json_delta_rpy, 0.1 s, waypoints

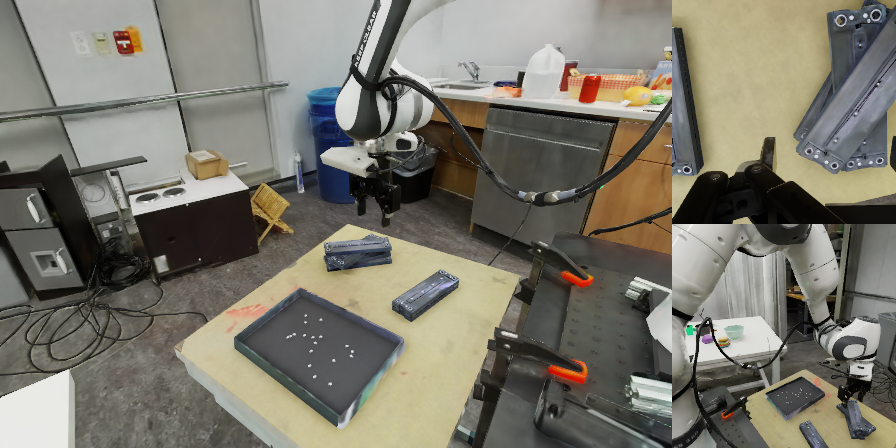R 552 -142 21, 0 0 -100, 96 -27 0, 78. Camera 180 489 398, 54 -70 -47, -81 -59 -4

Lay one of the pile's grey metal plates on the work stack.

{"arm": {"position": {"x": 35.2, "y": 1.3, "z": -30.2}, "rotation": {"roll": 0.2, "pitch": 0.0, "yaw": -21.6}}}
